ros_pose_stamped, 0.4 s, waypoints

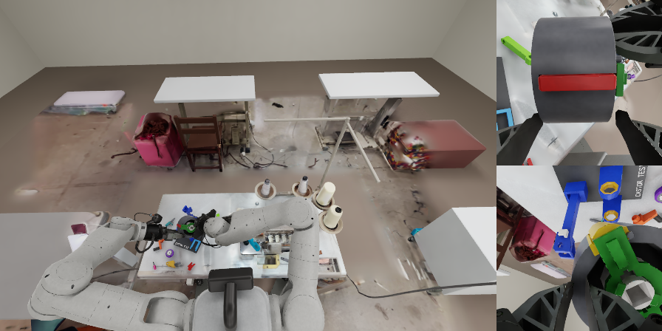R 406 192 285, 53 58 -62, -80 59 -13, 13. L 350 269 265, 15 -77 -62, -52 -59 62, 71. Camera -71 -56 1216, 66 -2 -75, -5 -100 -2
right_pose: {position: {x: 0.4059, y: 0.1923, z: 0.2854}, orientation: {x: -0.430, y: 0.791, z: 0.140, w: 0.412}}
right_gripper: {position: 0.0128}
left_pose: {position: {x: 0.3496, y: 0.2695, z: 0.2645}, orientation: {x: 0.873, y: -0.215, z: 0.183, w: 0.398}}
left_gripper: {position: 0.0708}

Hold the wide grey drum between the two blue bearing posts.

right_pose: {position: {x: 0.4062, y: 0.1924, z: 0.2857}, orientation: {x: -0.430, y: 0.791, z: 0.140, w: 0.412}}
right_gripper: {position: 0.0000}
left_pose: {position: {x: 0.3549, y: 0.2373, z: 0.2396}, orientation: {x: 0.869, y: -0.218, z: 0.186, w: 0.403}}
left_gripper: {position: 0.0724}
